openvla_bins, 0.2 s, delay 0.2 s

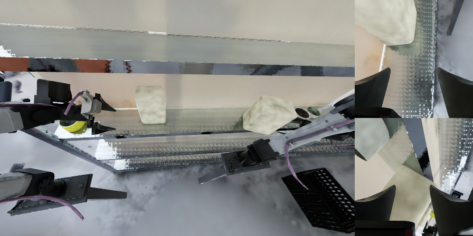R 590 50 646, -29 -5 96, -25 97 -3, 64. L -285 4 511, 81 7 58, 16 93 -33, 87. Camera 557, 8 -57 -82

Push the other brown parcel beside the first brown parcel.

128 128 128 128 128 128 189 128 128 128 128 128 128 255
